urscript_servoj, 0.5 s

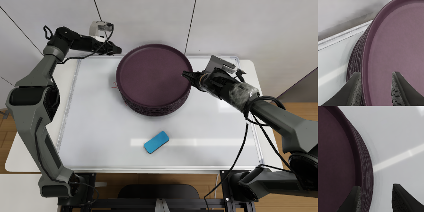R joints 33 90 -63 -31 43 75, 365 -171 192, 55 -5 -83, -37 -91 -19, 28. L joints 1 126 -108 -49 56 46, 543 176 182, 40 -62 -68, -51 -76 40, 26. Camera -1 -2 761, 42 -1 -91, -2 -100 0
servoj([0.5768, 1.5779, -1.1062, -0.5408, 0.7576, 1.3152]) # right
rq_move(185) # right
servoj([0.0249, 2.2032, -1.8769, -0.8511, 0.9828, 0.8068]) # left
rq_move(190) # left

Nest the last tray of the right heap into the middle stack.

servoj([0.5613, 1.3637, -0.9078, -0.5099, 0.7570, 1.2725]) # right
rq_move(84) # right
servoj([0.1088, 2.0806, -1.7162, -0.8669, 1.0255, 0.8954]) # left
rq_move(89) # left
